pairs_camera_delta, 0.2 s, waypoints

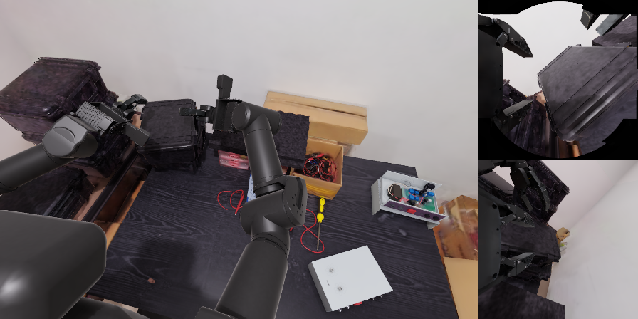R -184 -171 838, -72 -17 68, 68 5 73, 71. L -385 -174 843, 0 -25 97, -61 77 20, 108. Camera 861, 0 -59 -81

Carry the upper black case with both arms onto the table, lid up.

R: position x=-2 y=+2 z=+10 rotation rx=-0.2 ry=+0.1 rz=+0.0 grip=+1 | L: position x=+0 y=+0 z=+8
